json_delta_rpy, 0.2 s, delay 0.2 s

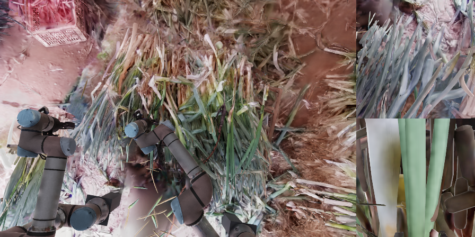R 614 216 428, 37 -22 -90, -6 96 -26, 37. L 451 631 720, -1 0 -100, -26 97 1, 88. Camera 405 5 1937, 16 3 -99, 17 -99 0

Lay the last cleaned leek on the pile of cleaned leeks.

{"right": {"position": {"x": 0.3, "y": -0.3, "z": -0.8}, "grip": 0.37}}
